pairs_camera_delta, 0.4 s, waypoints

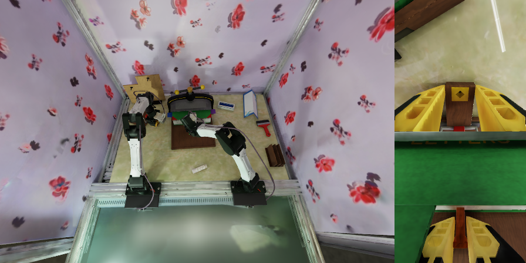R -35 -46 1103, -6 -24 97, 100 -9 4, 17. L -294 -67 1133, 17 56 81, -36 80 -48, 46. Camera 963, 0 -50 -86

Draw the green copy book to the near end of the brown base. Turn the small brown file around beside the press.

R: position x=+4 y=+73 z=-36 rotation rx=-3.1 ry=-0.3 rz=-1.6 grip=-17 | L: position x=+1 y=+1 z=-3 rotation rx=-0.5 ry=+0.2 rz=-0.9 grip=-45
